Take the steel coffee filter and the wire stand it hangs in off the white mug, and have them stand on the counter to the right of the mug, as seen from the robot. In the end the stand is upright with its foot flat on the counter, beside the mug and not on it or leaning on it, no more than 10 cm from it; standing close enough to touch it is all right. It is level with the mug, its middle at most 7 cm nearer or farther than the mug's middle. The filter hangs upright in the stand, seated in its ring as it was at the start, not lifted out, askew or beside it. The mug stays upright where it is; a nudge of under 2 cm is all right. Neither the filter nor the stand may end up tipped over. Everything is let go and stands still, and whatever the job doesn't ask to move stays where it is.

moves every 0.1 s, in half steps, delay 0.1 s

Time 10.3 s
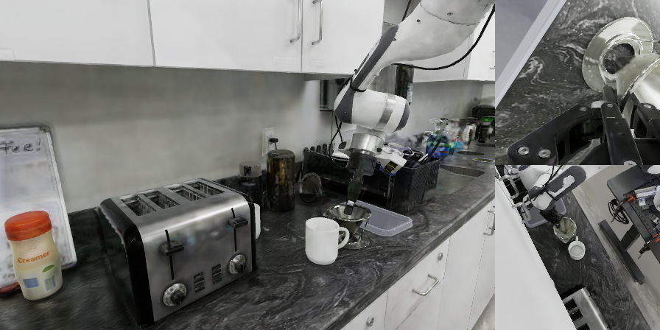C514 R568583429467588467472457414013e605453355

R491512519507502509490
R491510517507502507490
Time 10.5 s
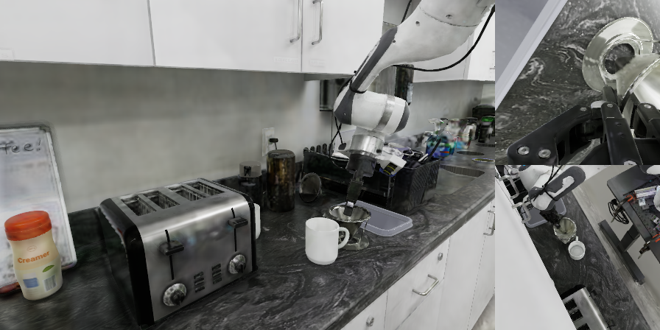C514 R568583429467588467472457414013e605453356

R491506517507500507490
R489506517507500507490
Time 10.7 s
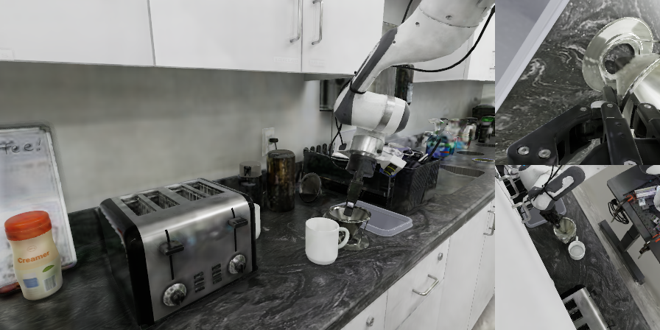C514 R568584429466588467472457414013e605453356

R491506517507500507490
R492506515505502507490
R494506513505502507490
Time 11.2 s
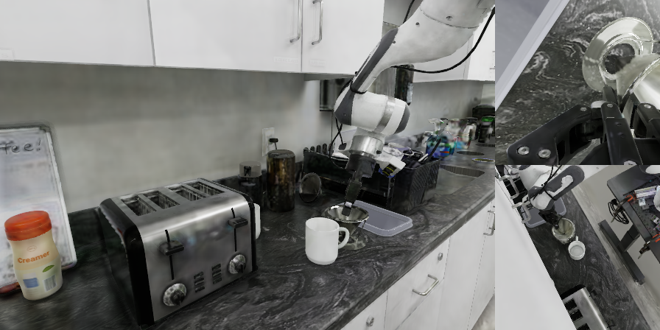C514 R567584431463588469473458413013e605454356

R500504502
R498504500
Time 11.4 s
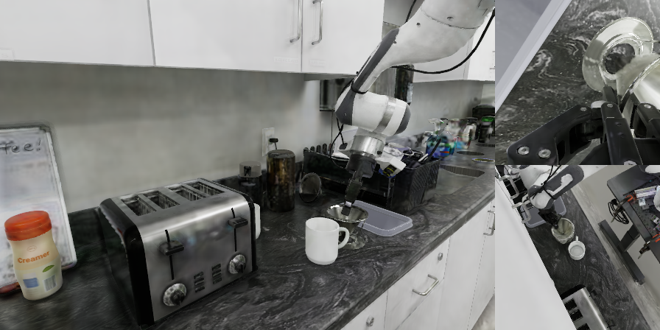C514 R567584432463588470473458413013e606454356

R498504500
R498504500
R498504498
R500504498
R500504498
R500504498
R500504498
R500504498
R500502498500500498518
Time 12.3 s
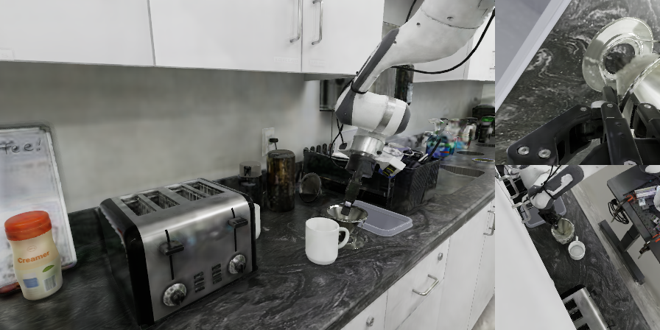C514 R567584432463588470473459413013e606454356

R500500498498500498518
R500500498498500498518
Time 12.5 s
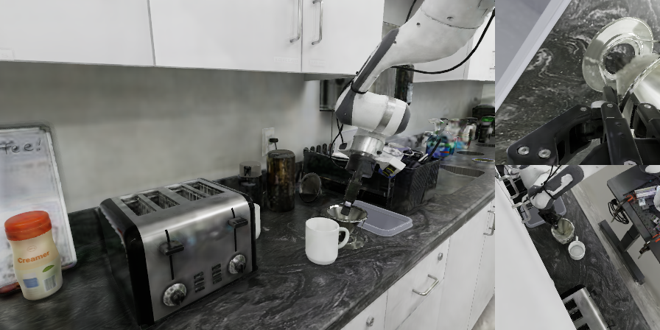C514 R567584432463588470473459413017e606454357

R501496496498500500509
R506478503
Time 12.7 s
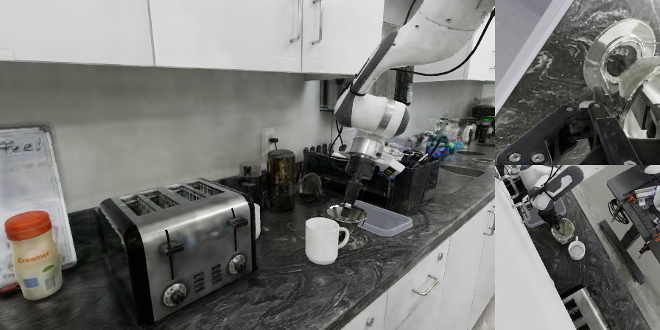C514 R567586431464588470473459413031e605454357

R511462508
R521432518
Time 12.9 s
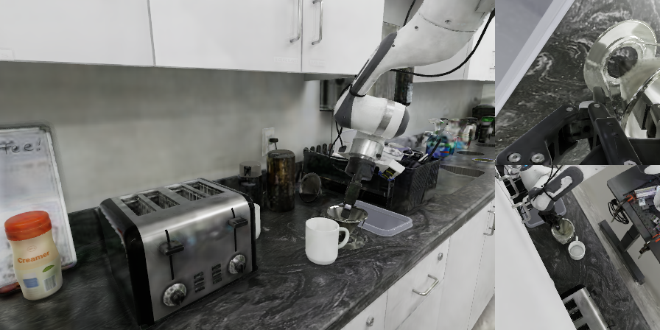C514 R567586432463588470473459413031e605454357

R533406522
R541366521496498499510
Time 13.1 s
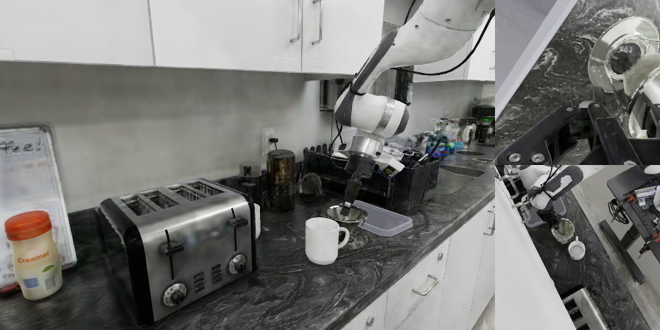C514 R568584434463588471472460413031e606454357

R546336517494498499510
R538364506494500499507
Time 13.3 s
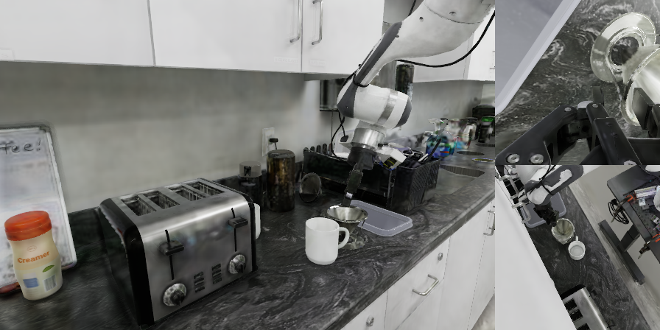C514 R570574437463588472474461412041e608451355

R529406495492502497500
R521450483490502496500
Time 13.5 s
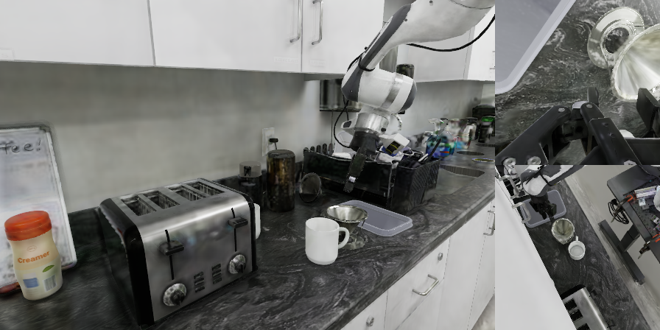C514 R571567439462588473474462411040e609449353

R516478478491500494500
R514486478491500494500
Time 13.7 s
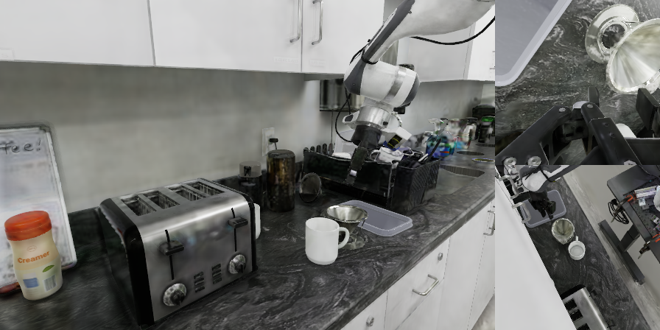C514 R572564439461588473474461411040e610448352

R515486480491500494500
R513484484493500495500
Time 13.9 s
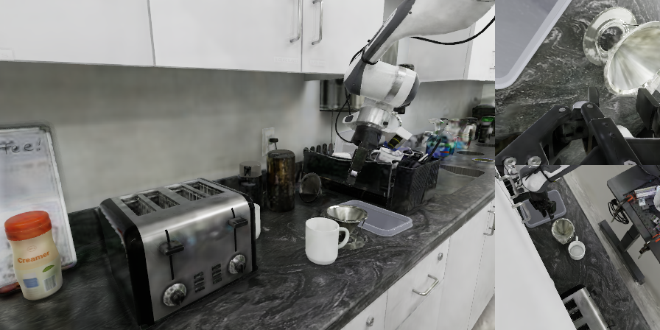C514 R573564438463588471474460412040e610448352

R509484491
R507484497
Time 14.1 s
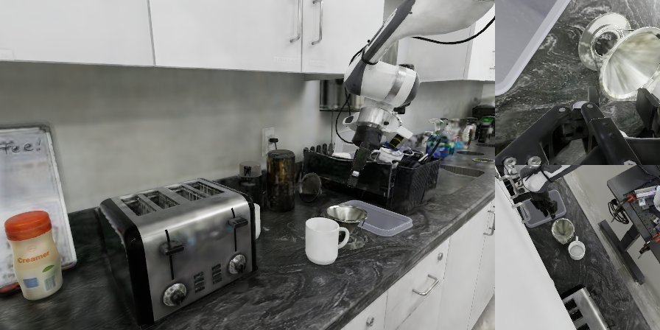C514 R573564437464588470473459413040e610447352

R502488500
R500492502
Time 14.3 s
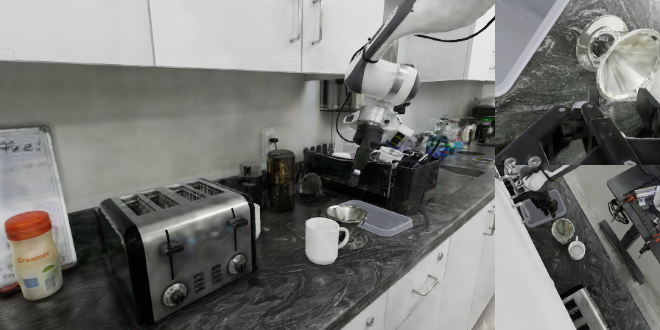C514 R574563437464588469473459413040e610447352

hold
hold
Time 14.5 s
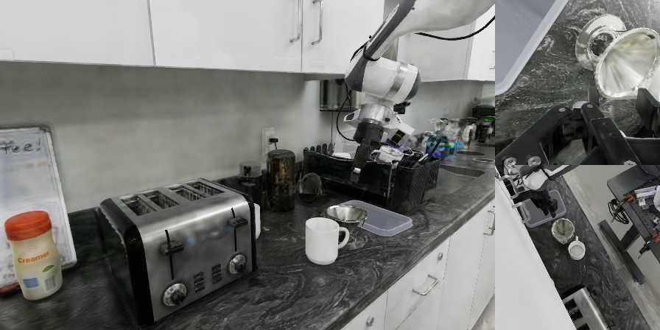C514 R574562437464588469473459413040e611447351

hold
hold
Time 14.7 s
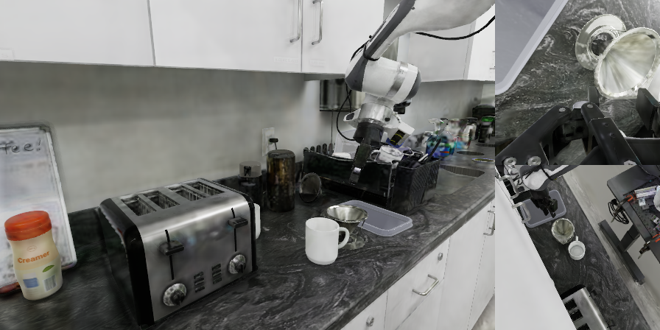C514 R574562437464588469473459413040e611447351

hold
hold
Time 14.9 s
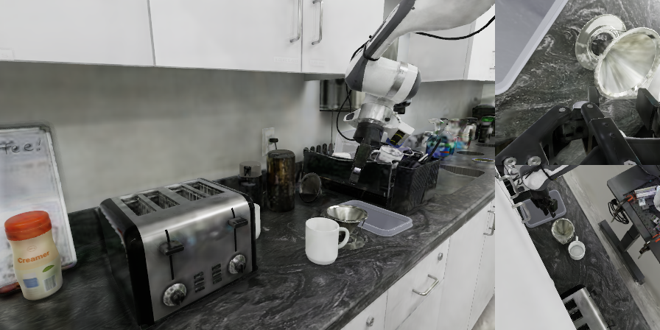C514 R574562437464588469473459413040e611447351

hold
hold
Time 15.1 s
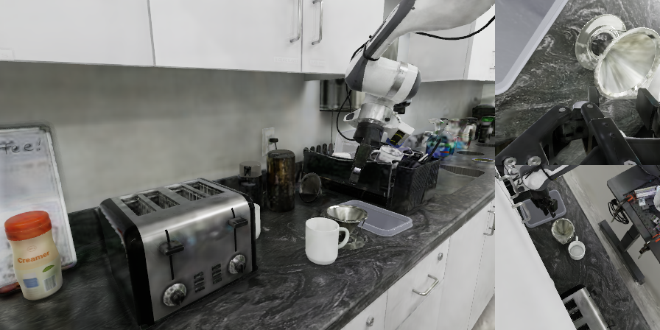C514 R574562437464588469473459413040e611447351

hold
hold
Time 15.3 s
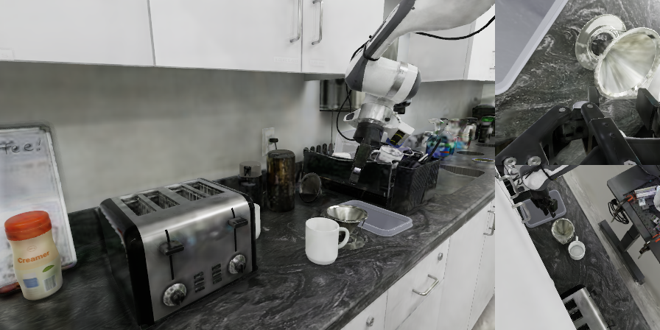C514 R574562437464588469473459413040e611447351

hold
hold
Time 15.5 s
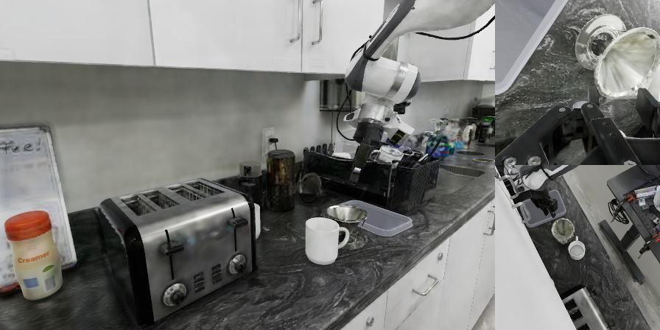C514 R574562437464588469473459413040e611447351

hold
hold
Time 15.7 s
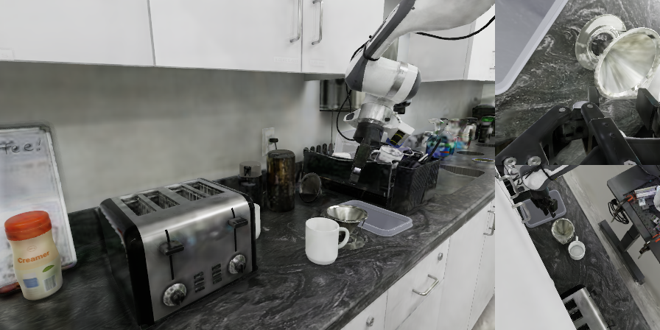C514 R574562437464588469473459413040e611447351

done
